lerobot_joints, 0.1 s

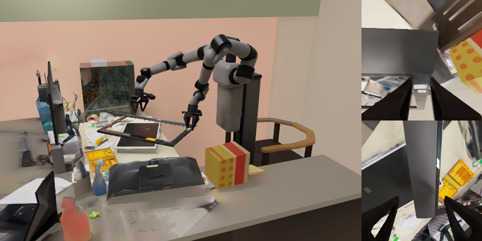R joints -51 58 -48 -94 -17 -22 -69, 492 -223 259, 10 19 -98, 73 65 20, 80. L joints -112 21 -123 -126 21 40 -30, 272 90 224, 22 22 -95, -71 70 0, 29. Camera 917 1697 901, -32 -88 -34, -94 34 0
{"right_j1.pos": -51.1, "right_j2.pos": 58.5, "right_j3.pos": -47.8, "right_j4.pos": -93.8, "right_j5.pos": -17.2, "right_j6.pos": -21.9, "right_j7.pos": -69.4, "right_grip.pos": 89, "left_j1.pos": -112.4, "left_j2.pos": 20.9, "left_j3.pos": -122.9, "left_j4.pos": -125.5, "left_j5.pos": 21.1, "left_j6.pos": 40.4, "left_j7.pos": -30.0, "left_grip.pos": 32}

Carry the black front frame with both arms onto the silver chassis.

{"right_j1.pos": -50.3, "right_j2.pos": 58.5, "right_j3.pos": -48.1, "right_j4.pos": -94.0, "right_j5.pos": -17.7, "right_j6.pos": -21.7, "right_j7.pos": -68.3, "right_grip.pos": 88, "left_j1.pos": -112.3, "left_j2.pos": 22.2, "left_j3.pos": -123.9, "left_j4.pos": -125.1, "left_j5.pos": 15.6, "left_j6.pos": 37.9, "left_j7.pos": -31.8, "left_grip.pos": 0}
